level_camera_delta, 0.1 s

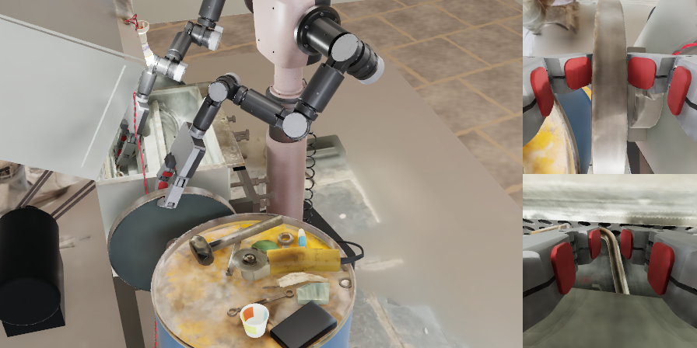R -542 1487 2013, -38 90 -20, -30 9 95, 32. L -313 1296 1539, -46 88 -12, -25 0 97, 12. Base. Head -10 60. Camera 1378, 0 61 79, 100 0 0

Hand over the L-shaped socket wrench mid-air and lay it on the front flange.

R501501500500500500499 L500500500500500500499 B500500500 E500500
